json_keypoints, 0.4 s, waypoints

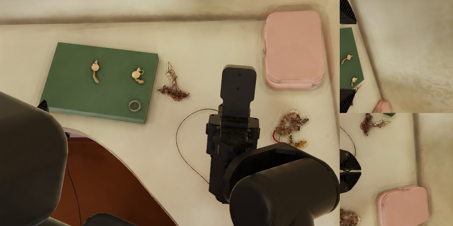R 384 -109 76, 64 17 -75, 26 -97 0, 2. L 257 225 190, 94 -15 -30, -15 -99 2, 105. Camera 68 -185 870, 31 22 -93, 38 -92 -9
{"right": {"points": [307.1, -129.2, 165.3, 381.1, -97.7, 75.6, 386.8, -119.3, 75.5]}, "left": {"points": [143.4, 242.7, 225.7, 247.4, 163.2, 191.3, 265.9, 287.0, 188.9]}}

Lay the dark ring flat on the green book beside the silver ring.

{"right": {"points": [291.5, -4.6, 163.5, 350.7, 50.5, 74.3, 362.4, 34.3, 74.3]}}
